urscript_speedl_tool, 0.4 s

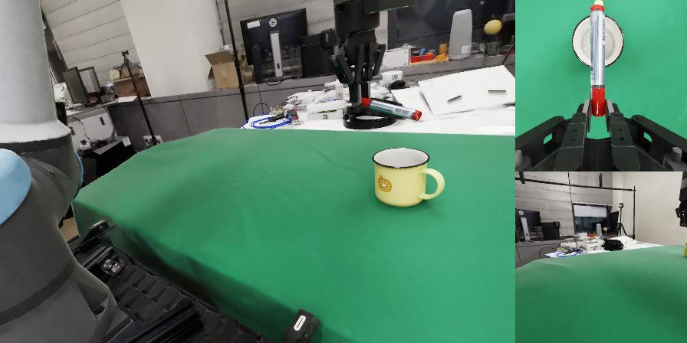R 182 111 565, 1 100 -1, -84 0 -54, 16. Camera 314, -7 39 92, 99 17 0

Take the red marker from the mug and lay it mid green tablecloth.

speedl(in_tool([-0.410, 0.149, 0.247, 0.01, 0.29, -0.40]), a=5)
rq_move(254)
